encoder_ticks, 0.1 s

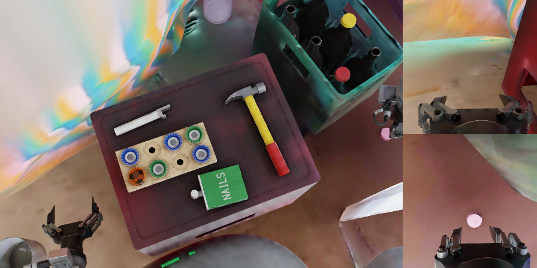R joints -15 29 -64 46 19 -11 -43, 316 -651 67, -7 -12 -99, 86 -50 0, 51. L joints 85 -76 -24 -93 -12 12 1, 415 210 131, 80 -13 -58, -14 -99 3, 97. Camera 136 -25 1389, 25 -10 -96, -36 -93 0
1876,2375,1314,2568,2261,1918,1558,51,3013,1185,1772,989,1907,2180,2059,97

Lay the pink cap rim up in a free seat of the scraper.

1845,2442,1314,2463,2274,1958,1567,50,3013,1185,1772,989,1907,2180,2059,97
